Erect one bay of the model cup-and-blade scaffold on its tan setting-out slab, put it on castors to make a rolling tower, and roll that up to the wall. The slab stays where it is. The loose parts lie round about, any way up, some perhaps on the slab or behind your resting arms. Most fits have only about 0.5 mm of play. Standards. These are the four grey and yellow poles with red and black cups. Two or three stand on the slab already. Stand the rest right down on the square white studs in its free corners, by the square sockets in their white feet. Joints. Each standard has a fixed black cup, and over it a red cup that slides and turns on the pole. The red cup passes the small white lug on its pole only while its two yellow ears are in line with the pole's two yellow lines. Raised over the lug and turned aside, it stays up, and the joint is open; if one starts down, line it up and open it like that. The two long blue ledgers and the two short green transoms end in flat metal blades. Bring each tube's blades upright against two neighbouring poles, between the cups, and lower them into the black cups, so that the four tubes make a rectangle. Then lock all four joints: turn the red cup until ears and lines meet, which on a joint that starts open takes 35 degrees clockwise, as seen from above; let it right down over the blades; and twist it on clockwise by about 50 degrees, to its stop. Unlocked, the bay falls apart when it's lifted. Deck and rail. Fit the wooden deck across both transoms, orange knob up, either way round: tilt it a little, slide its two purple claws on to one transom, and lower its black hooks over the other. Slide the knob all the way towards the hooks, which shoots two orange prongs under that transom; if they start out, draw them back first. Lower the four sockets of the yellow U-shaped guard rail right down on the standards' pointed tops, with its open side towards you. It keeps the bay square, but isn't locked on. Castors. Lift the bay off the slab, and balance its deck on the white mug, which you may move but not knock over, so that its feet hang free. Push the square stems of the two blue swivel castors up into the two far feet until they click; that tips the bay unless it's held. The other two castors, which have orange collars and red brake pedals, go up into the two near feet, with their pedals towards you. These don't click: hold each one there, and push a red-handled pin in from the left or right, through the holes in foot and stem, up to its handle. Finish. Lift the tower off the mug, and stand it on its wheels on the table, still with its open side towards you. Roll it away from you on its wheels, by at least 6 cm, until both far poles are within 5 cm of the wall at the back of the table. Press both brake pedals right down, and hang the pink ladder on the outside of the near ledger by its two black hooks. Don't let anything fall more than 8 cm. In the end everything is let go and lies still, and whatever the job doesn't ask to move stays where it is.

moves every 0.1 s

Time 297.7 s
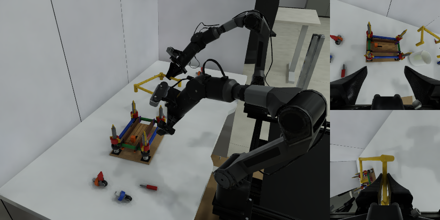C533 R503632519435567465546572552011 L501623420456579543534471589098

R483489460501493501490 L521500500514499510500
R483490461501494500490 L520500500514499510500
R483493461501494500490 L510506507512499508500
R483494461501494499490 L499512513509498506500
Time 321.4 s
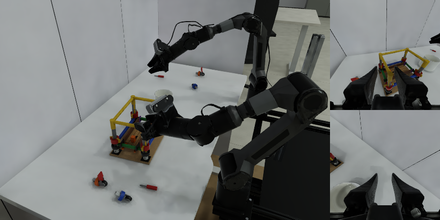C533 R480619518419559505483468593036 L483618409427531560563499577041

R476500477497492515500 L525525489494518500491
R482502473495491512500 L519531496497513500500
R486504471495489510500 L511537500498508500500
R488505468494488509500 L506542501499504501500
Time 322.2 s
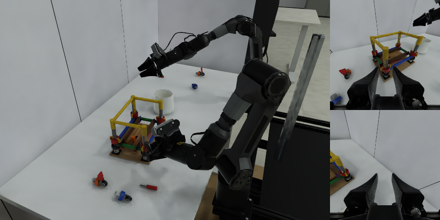C533 R472617504409539485473474593036 L489635407437535570574501567035

R504515459492483501500
R507516456491482500500
R507515462492484499500
R511517460492483497500
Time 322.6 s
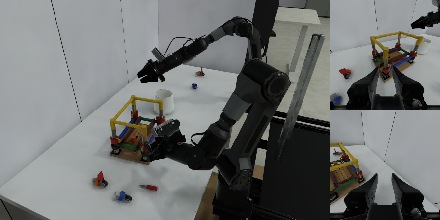C533 R472620492413534465457481589036 L489635407437534570574500567035

R515519458490482496500
R514518464492485496500
R516521461492484494500
R517522462492484493500
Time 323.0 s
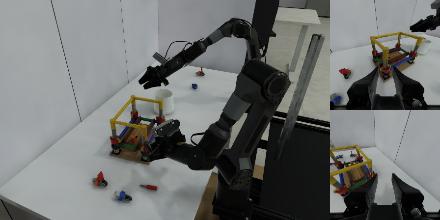C533 R476623483420533450444491582036 L489635407437534570574500567035

R516521465492485493500
R508521469495489495500
R500520474497493497500
R495518478498495498500
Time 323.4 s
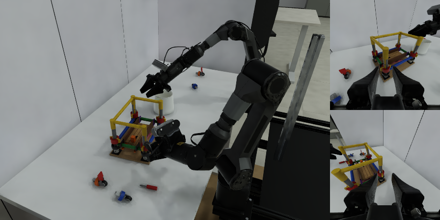C533 R478628475427534441436497577036 L489635407437534570574500567035

R494514481498496499500
R495511484498497499500
R496509485498497500500
R497508486498497500500
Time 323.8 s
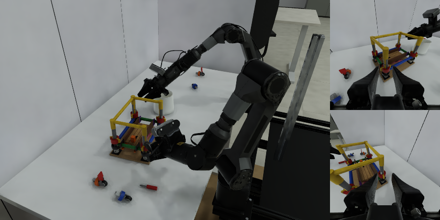C533 R475632472429534439435499576036 L489635407437534570574500567035

R497509487498497500500
R498508487
R498508487
R499506489
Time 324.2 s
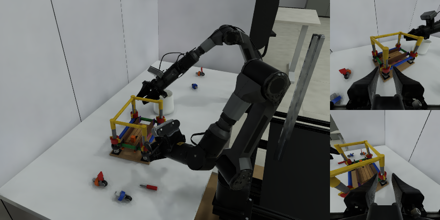C533 R474633470429534438434500575036 L489635407437534570574500567035

R501505491
R502504492
R502504493
R502504493
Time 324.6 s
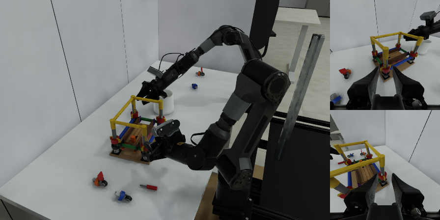C533 R474634470429534438434500575036 L489635407437534570574500567035

R502504493
R502504494
R501502495
R501501498
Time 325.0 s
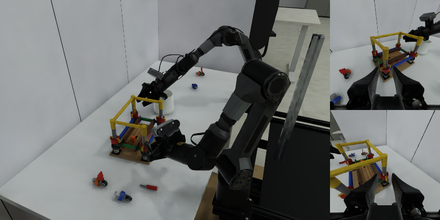C533 R474635468430533437433500574036 L489635407437534570574500567035

hold
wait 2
R494503495 L494502507
R489505490 L490504512
R487506488 L488505513
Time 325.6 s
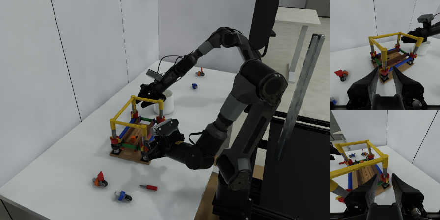C533 R472635465431533436432500573036 L488636410438533571575499567035

R488506490 L486505510
R489505493 L487504508
R490504495 L488503507
R492503497 L490501504
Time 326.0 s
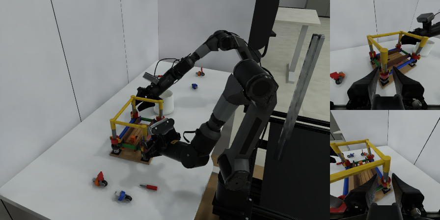C533 R469637462431533436432499573036 L485638412437534570574498567035

R493503498 L491501504
R493503498 L491501505
R492504497 L491501506
R493504497 L491501505
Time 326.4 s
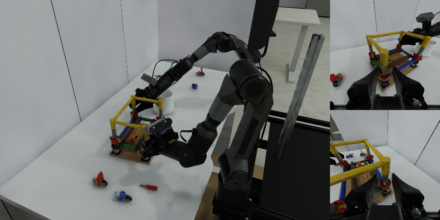C533 R467638461431532436432499573036 L484638414437534570574498567035

R495503498 L492500503
R497502500 L494499502
R498501501 L496499501
R498501502 L496499501
